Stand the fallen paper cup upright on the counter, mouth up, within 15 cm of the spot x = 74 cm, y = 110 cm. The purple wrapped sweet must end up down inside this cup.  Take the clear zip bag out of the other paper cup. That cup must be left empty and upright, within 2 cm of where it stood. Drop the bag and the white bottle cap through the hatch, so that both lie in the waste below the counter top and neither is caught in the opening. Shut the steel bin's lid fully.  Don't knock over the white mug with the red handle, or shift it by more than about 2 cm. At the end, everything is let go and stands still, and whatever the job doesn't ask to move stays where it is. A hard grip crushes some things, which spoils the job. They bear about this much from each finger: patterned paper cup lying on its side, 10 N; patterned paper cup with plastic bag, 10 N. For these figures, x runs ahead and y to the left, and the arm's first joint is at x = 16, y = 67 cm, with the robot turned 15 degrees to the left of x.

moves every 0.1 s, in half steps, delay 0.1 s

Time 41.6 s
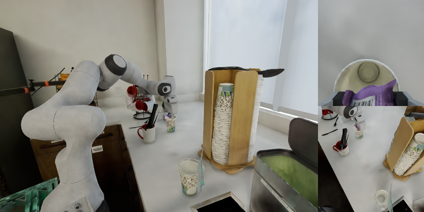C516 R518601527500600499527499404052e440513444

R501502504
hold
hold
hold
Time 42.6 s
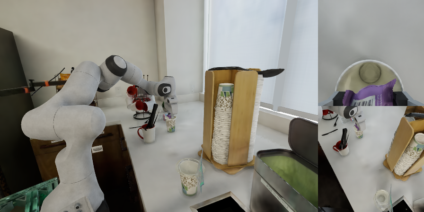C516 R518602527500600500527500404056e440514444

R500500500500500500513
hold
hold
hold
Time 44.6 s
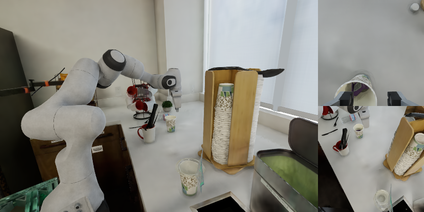C516 R530588520504600500502500400040e442508441

R503500498
hold
hold
hold
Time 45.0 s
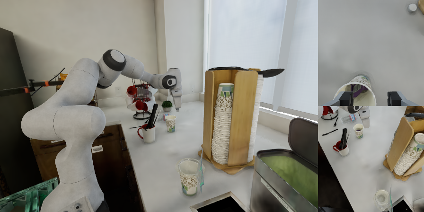C516 R530588520505600500501500400040e442508441

hold
R503502498e503500498
R512512493496506498500e512504499
R526524485492514496500e524512499
R541534479488518494500e537522499
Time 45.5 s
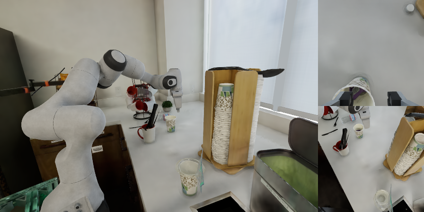C516 R532590518506600497498497400040e443509441

R551542474487522492500e547528499
R558544471486526491500e555532496
R566546465486530488500e561534491
R574546462488534487500e568538486
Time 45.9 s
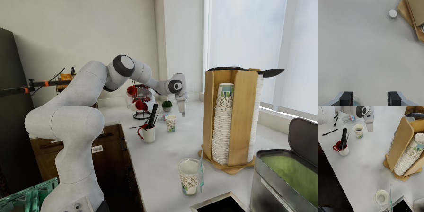C516 R543598512510598486479488403040e453515441

R579544458491534484500e568538481
R580538457491534482500e567540476
R581534454494536479500e565538473
R581528454497536480500e563538470
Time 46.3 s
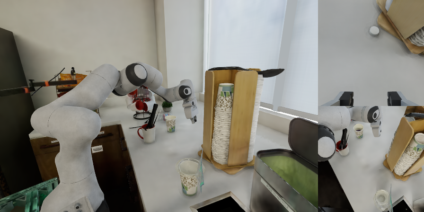C516 R560607502517595475453486413040e466522437

R581522454501534482500e559536468
R575514456502530483500e551534469
R563510460502526483500e543528470
R549506465502522486500e532522476
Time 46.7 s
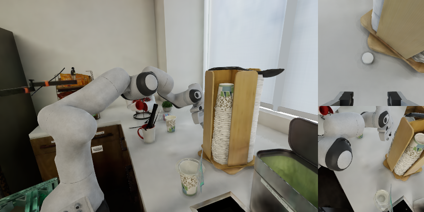C516 R576611491523593471432494427040e477529430

R536504475502518489500e524518482
R522502486501510494500e514514489
R506500498e505508496
R498500504
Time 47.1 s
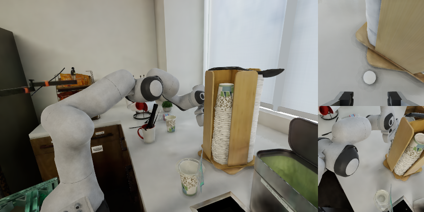C516 R584612486526591469424500435040e482532427

R498500504
hold
hold
hold
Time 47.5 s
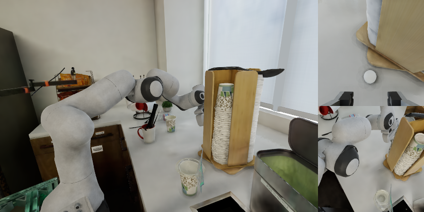C516 R583612486526591469424500435040e482533427

hold
R507524492
R517548482499502498500
R523560477
R521546484
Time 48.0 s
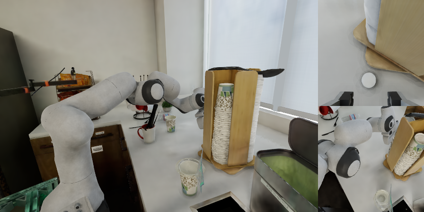C516 R585618484526591468423499436040e483536426

R512526493499502498500
R506512498
R506516495
R507518492
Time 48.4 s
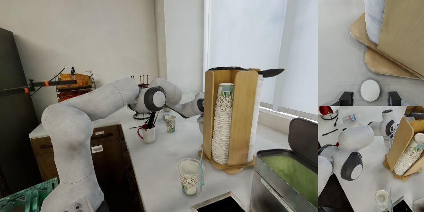C516 R587624482527590467423500437040e485544425

R508518491
R506516495
R504512499
R505510496
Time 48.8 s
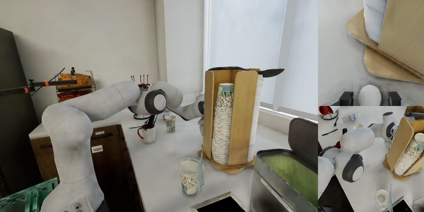C516 R589628481527590467423500437040e486547425

R504512495
R505510496
R503506500500498500495
R503502500500498500495
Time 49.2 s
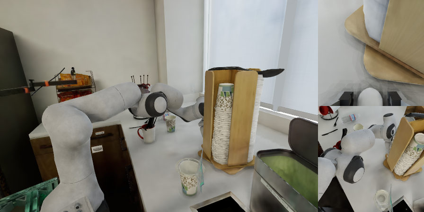C516 R589630480527590467423500437039e486549424

R500500500500500500494
R500498500500500500494
R500498500501500502494
R500500500501500502494
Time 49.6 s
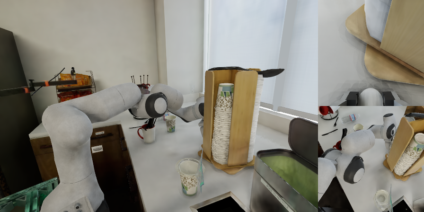C516 R589630480527590467423500436027e486550424

R502500499500500500495
R500500500500500500495
R500500500500500500507
hold
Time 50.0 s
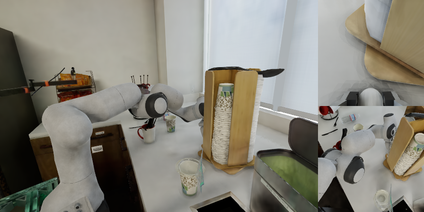C516 R589630480526591467423499436027e486550424

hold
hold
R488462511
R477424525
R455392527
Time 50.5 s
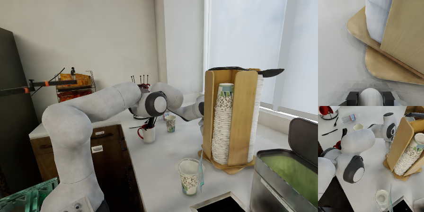C516 R589626481527591468423500436022e485546424

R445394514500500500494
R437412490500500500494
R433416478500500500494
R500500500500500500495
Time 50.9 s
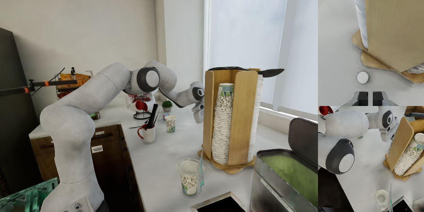C516 R578604484526591468423500436011e479522427

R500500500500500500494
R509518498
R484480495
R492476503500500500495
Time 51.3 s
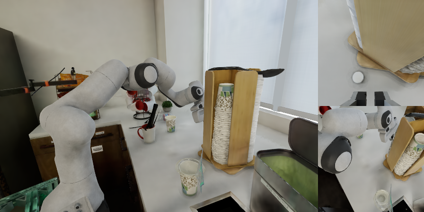C516 R576603483526591467423499436009e477518426

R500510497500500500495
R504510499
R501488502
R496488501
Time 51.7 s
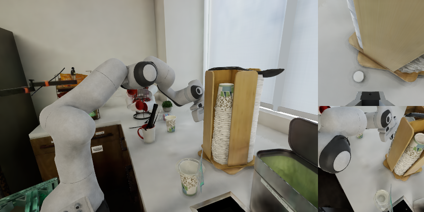C516 R576602483527591468423500436000e477516426

R497502500
R499508498
hold
hold
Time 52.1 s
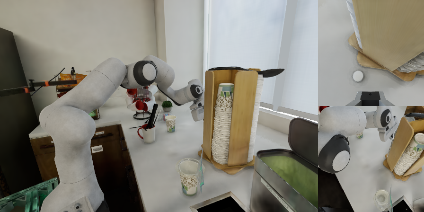C516 R576602483526591468423500436000e476515426

hold
hold
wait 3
R513520500501500502540
R526540501501500502540
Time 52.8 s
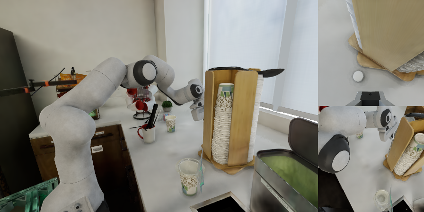C516 R576602483526591468423500436006e477516426

R535556503502500503527
R536556505502500503505
R532548506504500502500
R531546504504502502500
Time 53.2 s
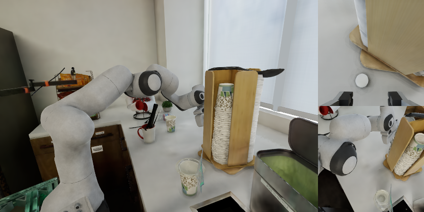C516 R582613483525592469423499436039e481527426

R518530504
R517526502
R514524502502498503500
R516534498
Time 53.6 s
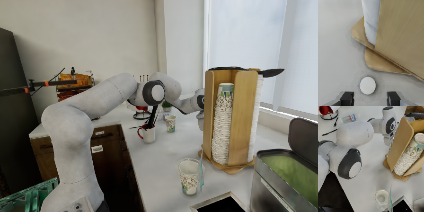C516 R586619483524592470423500437038e484537425

R513524498
R506512501
R501510502
R504518495
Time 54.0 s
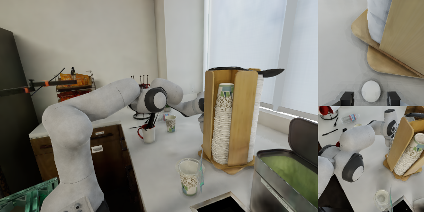C516 R588623483524593470423499436038e486544424

R505520494
R506514498
R504512499
R503516498
